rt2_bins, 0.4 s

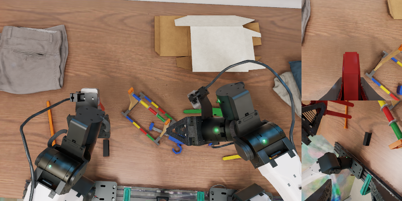R 173 -14 261, 2 81 -59, 24 -58 -78, 41. L 228 206 223, 73 3 -69, 5 -100 2, 16. Camera 48 39 921, 29 2 -96, 6 -100 0

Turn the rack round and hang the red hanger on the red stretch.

0 130 119 108 70 60 169 141 128 128 128 128 127 128 255
